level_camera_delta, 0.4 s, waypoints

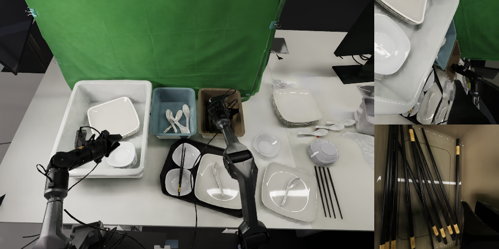R 236 960 681, 40 83 39, 90 -44 0, 17. L -245 759 420, 52 51 68, 37 -86 36, 29. Camera 1039, 2 84 55, 100 -3 0

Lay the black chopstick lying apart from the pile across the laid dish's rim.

R525564525499502499499 L500500500500500500501
